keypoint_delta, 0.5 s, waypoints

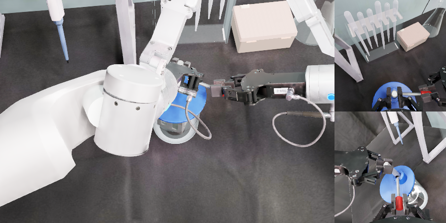R 85 631 359, -92 35 16, 34 55 76, 13. L 19 600 380, 24 70 67, 94 1 -35, 12. Camera 784, 0 89 45, 100 0 0

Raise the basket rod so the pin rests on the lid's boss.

R497500500504508510495494490 L500498500490500505512500497
